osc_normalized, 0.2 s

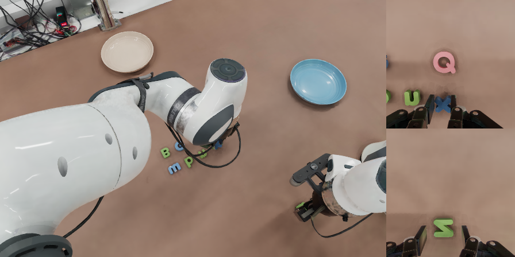R 16 -226 33, 1 0 -100, 4 -100 0, 51. L 305 -102 31, -1 1 -100, 2 -100 -1, 23. Camera 89 106 759, 37 -21 -91, -48 -88 1

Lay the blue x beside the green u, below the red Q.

[-0.003, 0.006, -0.043, 0.001, 0.013, 0.004, -0.21, 0.019, -0.007, -0.037, 0.002, -0.003, 0.001, 0.99]
